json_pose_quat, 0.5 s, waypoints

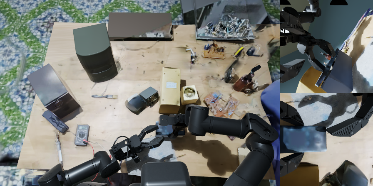R 359 -107 79, 2 23 -97, 100 -7 0, 83. L 316 -44 185, 38 -92 9, 82 29 -50, 77. Camera 78 57 1282, 40 0 -92, -4 -100 -2
{"right": {"position": [0.359, -0.107, 0.079], "rotation": [0.076, -0.728, -0.677, -0.084], "gripper": 0.083}, "left": {"position": [0.316, -0.044, 0.185], "rotation": [0.486, 0.219, 0.638, -0.555], "gripper": 0.077}}

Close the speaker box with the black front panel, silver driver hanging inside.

{"right": {"position": [0.359, -0.107, 0.075], "rotation": [0.076, -0.725, -0.679, -0.079], "gripper": 0.078}, "left": {"position": [0.316, -0.045, 0.185], "rotation": [0.488, 0.218, 0.639, -0.553], "gripper": 0.078}}
